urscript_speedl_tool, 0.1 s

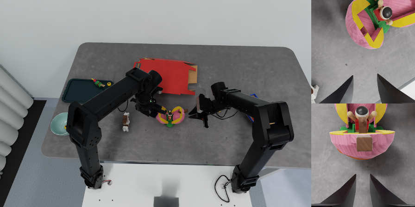R 168 822 442, -70 71 4, 5 0 100, 16. L -25 748 401, 19 98 -8, 83 -20 -52, 28. Camera 872, -1 85 53, 100 1 0

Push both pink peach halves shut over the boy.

speedl(in_tool([0.000, 0.000, 0.000, 0.01, -0.01, -0.06]), a=5) # right
rq_move(213) # right
speedl(in_tool([-0.022, -0.051, 0.013, -0.43, 0.10, 0.58]), a=5) # left
rq_move(187) # left
